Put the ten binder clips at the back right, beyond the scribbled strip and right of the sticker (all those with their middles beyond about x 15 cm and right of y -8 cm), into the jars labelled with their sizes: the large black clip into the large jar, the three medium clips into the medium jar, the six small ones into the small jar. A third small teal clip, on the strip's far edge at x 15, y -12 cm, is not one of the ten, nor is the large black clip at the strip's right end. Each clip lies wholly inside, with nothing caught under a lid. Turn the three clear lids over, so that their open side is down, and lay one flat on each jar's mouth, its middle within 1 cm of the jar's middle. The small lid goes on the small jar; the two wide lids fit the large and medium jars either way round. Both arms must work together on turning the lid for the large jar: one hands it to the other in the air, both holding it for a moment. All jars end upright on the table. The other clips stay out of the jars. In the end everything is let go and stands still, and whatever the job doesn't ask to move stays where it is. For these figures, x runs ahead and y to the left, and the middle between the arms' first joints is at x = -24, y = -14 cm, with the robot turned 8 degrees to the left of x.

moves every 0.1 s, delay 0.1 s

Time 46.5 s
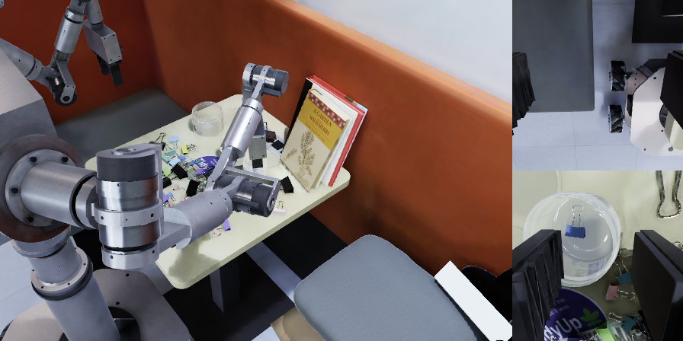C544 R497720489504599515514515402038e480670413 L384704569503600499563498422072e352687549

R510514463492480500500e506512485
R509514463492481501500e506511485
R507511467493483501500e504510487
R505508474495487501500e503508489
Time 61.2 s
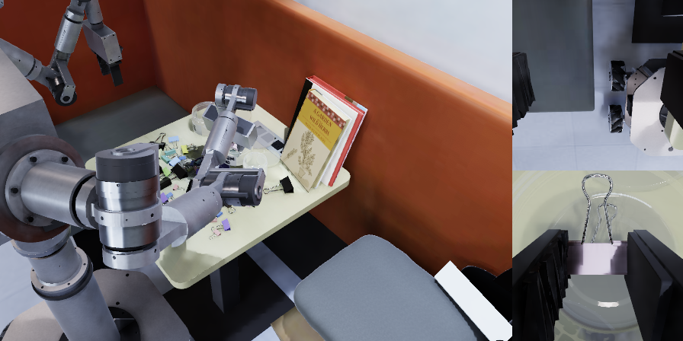C544 R481731518507590543587516453031e472671415 L384704569503600499563498422072e352687549

hold
hold
hold
hold
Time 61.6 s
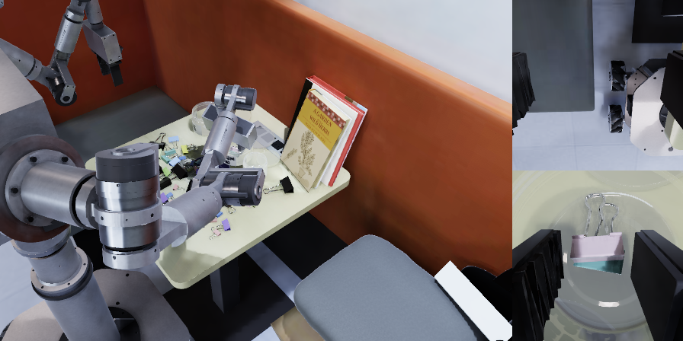C544 R481731518507590543587515453038e472671415 L384704569503600499563498422072e352687549

hold
R498478490
R496456479
R497464488501499500526e511501496
R501479500501500500526e510495502
R501491501500500500505
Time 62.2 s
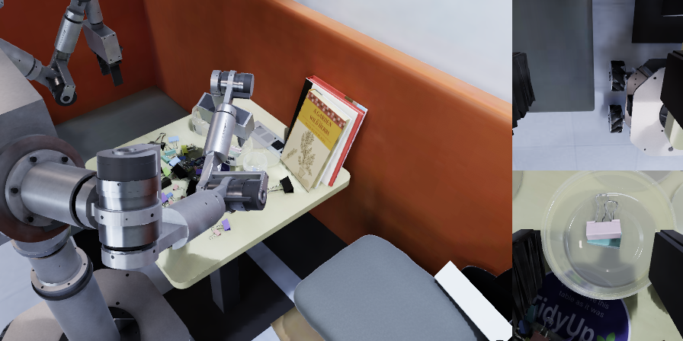C544 R479718513507590543587516454062e475673413 L384704569503600499563498422072e352687549

R500498501
hold
hold
R508501497499504501500e501499500
R530503489496513503500e504496501
